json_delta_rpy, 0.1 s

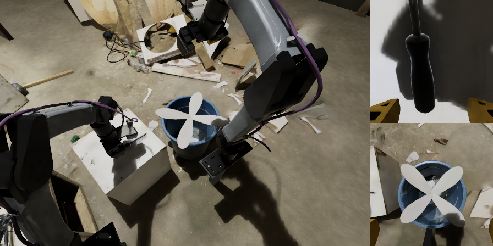R 280 -328 367, 46 0 -89, -2 -100 -1, 93. L 285 61 49, -4 2 -100, -100 0 4, 55. Camera -124 1 697, 45 -31 -84, -57 -82 -1

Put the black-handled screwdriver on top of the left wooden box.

{"left": {"position": {"x": -0.5, "y": 0.0, "z": -4.8}, "grip": 0.58}}
